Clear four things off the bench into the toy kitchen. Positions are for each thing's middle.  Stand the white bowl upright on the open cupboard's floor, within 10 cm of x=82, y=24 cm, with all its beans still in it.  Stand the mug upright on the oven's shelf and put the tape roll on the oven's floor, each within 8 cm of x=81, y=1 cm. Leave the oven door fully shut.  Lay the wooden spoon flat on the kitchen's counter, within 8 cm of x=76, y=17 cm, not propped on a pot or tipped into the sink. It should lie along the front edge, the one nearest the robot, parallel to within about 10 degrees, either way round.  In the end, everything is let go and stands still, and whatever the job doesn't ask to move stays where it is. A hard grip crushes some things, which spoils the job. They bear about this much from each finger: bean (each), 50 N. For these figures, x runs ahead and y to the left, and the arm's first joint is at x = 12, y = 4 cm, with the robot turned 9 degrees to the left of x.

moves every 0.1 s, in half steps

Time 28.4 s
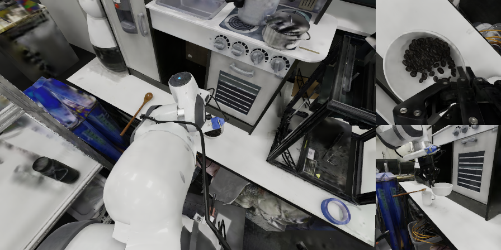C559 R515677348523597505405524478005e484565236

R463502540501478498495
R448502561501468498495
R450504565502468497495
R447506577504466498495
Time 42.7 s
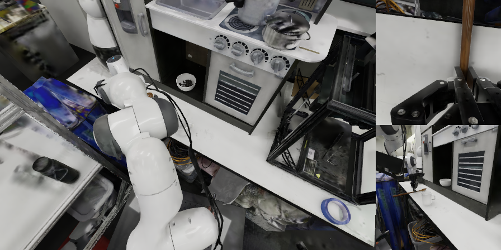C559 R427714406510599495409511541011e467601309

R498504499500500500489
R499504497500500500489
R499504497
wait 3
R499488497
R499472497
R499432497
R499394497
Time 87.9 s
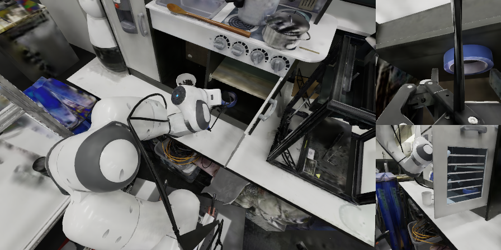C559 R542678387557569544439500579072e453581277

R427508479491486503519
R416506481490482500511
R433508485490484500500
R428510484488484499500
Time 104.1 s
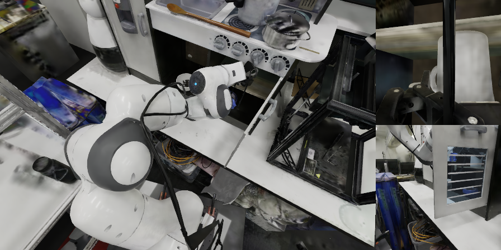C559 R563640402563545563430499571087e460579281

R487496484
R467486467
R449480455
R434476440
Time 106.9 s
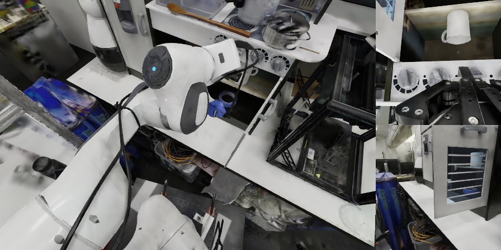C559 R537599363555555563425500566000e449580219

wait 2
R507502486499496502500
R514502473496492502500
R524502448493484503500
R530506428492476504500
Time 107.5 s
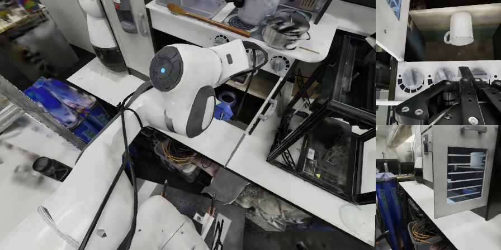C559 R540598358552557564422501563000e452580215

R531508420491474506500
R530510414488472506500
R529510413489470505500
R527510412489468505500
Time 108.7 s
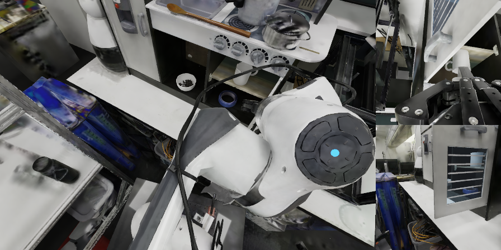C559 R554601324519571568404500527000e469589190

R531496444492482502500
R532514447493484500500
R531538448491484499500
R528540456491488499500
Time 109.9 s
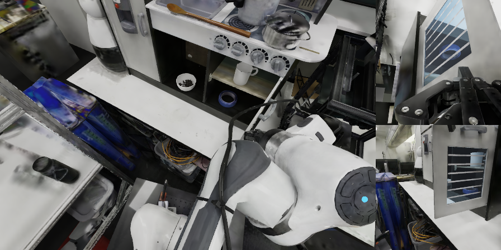C559 R554622316504576565401497510000e472594184

R444508556508518491500
R446502553509518494500
R443502558511520495500
R444500563512520496500
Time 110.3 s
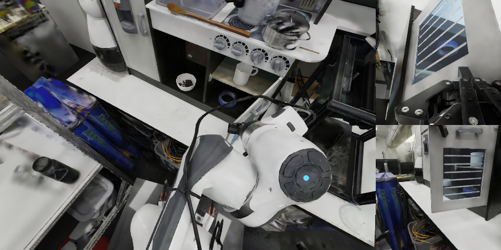C559 R545622323509574566401500515000e470595184

R443500568515522496500
R445500576515522496500
R449500581515522496500
R454500580514520497500
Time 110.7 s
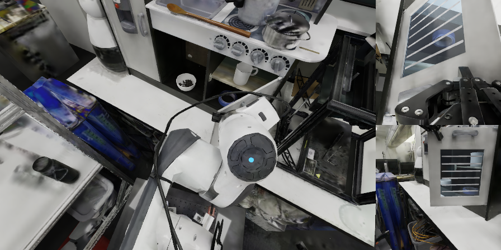C559 R535622333516570569402500522000e469594185

R461502588512520496500
R467502594511520498500
R473504596511520498500
R478504602511520498500
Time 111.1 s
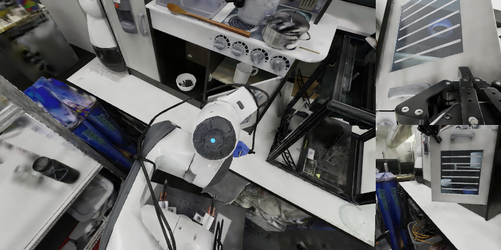C559 R529622345522567571404501528000e468588191

R482502607513520499500
R489498607511520498500
R499496611511520498500
R508496615512520496500
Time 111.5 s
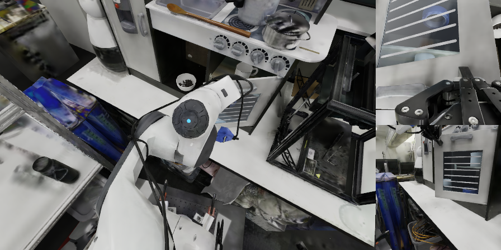C559 R525622358527563573406501534000e468580203

R512496613512520496500
R518498615512520496500
R521498617512520496500
R524496614512518496500
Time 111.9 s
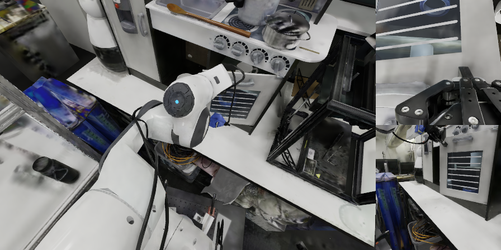C559 R526622371535559573409501542000e464573219

R529496613512516496500
R531496606512514496500
R529496595512512496500
R525496583511510498500
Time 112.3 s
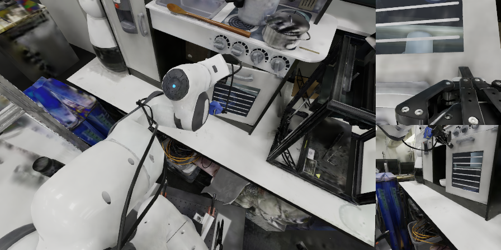C559 R529623384541556572412501548000e462570235

R522496571511508498500
R516494557508506498500
R513494548508504498500
R510494541508504498500
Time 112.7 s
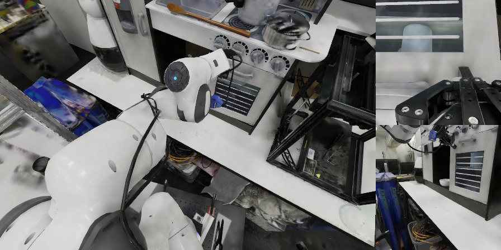C559 R532623390543555572414501551000e462570243

R511494537508504498500
R509494536508502498500
R511494534508502498500
R508494530507502500500
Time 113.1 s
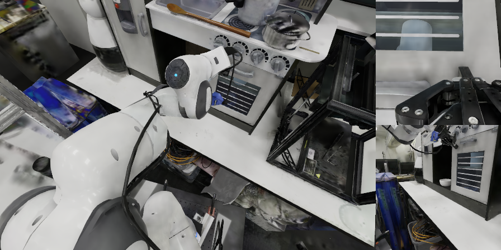C559 R534623393545554572415502552000e462570247

R505496528507500500500
R503496524507500500500
R502496521507500500500
R499496519507500500500
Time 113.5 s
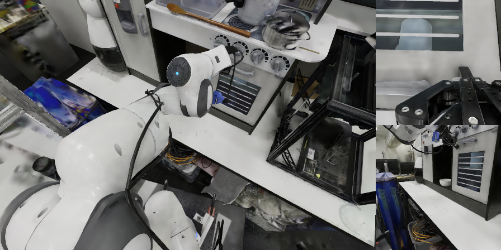C559 R534622395545554572415501552000e463569248

R499496516507500500500
R499496516507500500500
R499496516506500499500
R499498512
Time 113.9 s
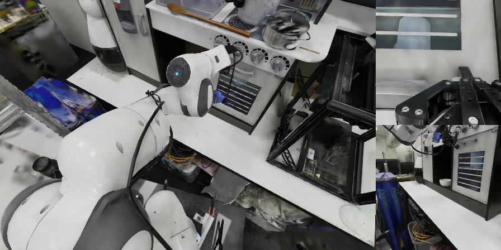C559 R534622396545553572415501552000e463569249

R500498510
R499498504
hold
hold
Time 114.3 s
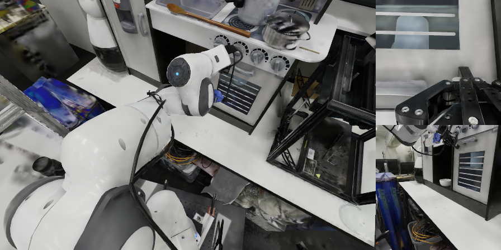C559 R534622397545552573415500552000e463569250

hold
R488494479
R476488461
R457464432500500500540
R445444404500500500540
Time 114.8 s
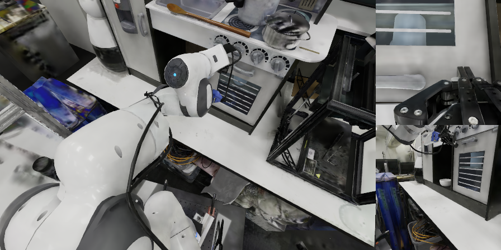C559 R531619395544551574414499551007e462570245

R441426391498502499540
R442414387497502498540
R455430403496502499540
R466450418494502501540
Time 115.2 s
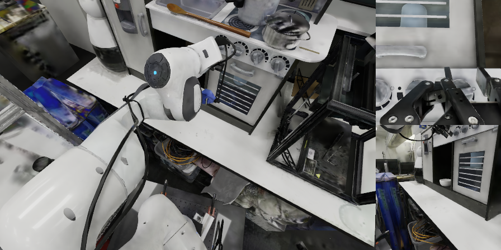C559 R524605384545549574415500552042e456573230

R482482441494500501540
R493504461493500503540
R498516472494498505532
R499520477494498505524
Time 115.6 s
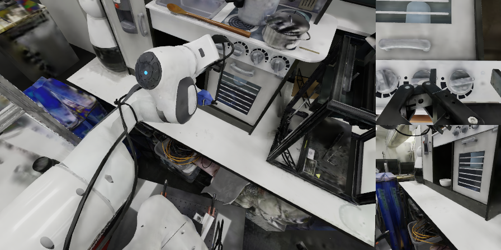C559 R523602380547549574415500553076e453576226

R496518481494498505515
R495516482494498505507
R494512484495496504500
R495506487
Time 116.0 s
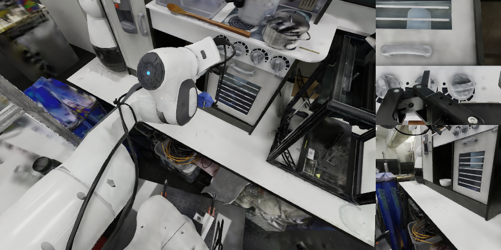C559 R522604378545551573415500553087e454576224

R497502491
R499500494
hold
hold
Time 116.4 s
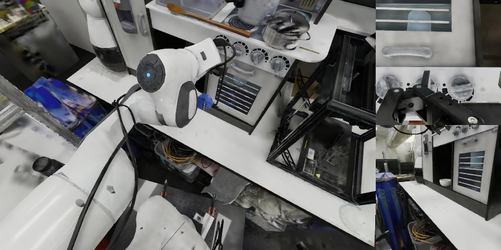C559 R522604377544552573415500552087e454576223

hold
hold
hold
hold
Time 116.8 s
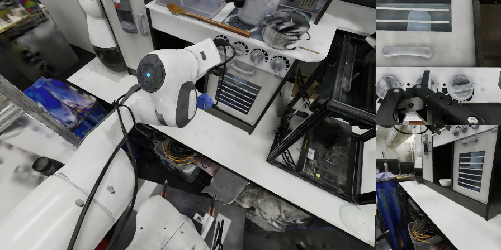C559 R522604377544552573415500552087e454576223

hold
hold
hold
hold
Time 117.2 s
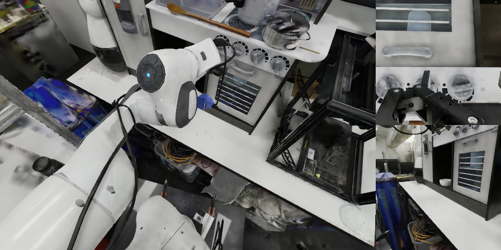C559 R522604377544552573415500552087e454576223

hold
hold
hold
hold
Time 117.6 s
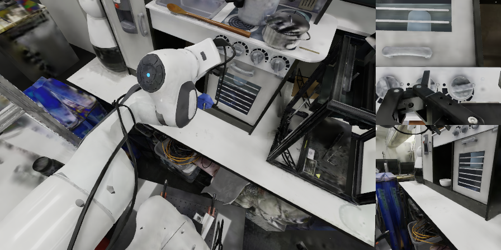C559 R522604377544552573415500552087e454576223

done
